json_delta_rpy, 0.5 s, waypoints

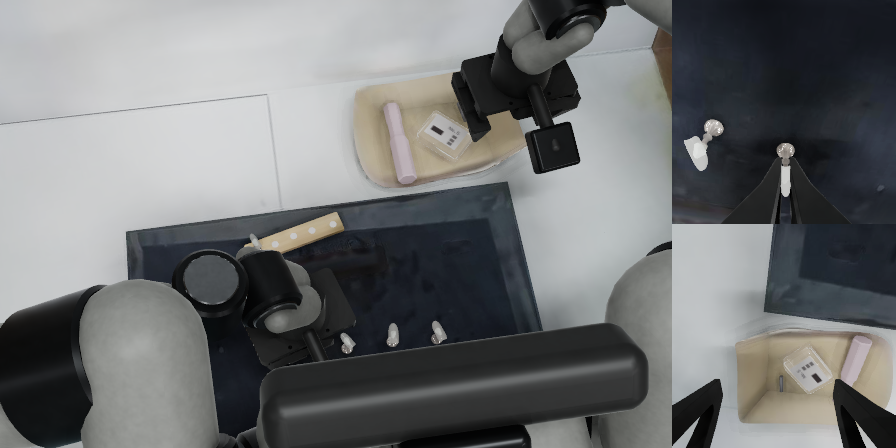R 410 -188 124, -1 0 -100, -14 99 0, 69. L 230 60 27, 0 0 -100, -30 96 -1, 5. Camera -130 74 1060, 43 -6 -90, -15 -99 0

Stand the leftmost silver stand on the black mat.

{"right": {"position": {"x": 0.0, "y": 0.1, "z": 0.0}, "grip": 0.78}, "left": {"position": {"x": 0.5, "y": 0.3, "z": -0.8}, "rotation": {"roll": 0.0, "pitch": 0.0, "yaw": 0.1}, "grip": 0.21}}
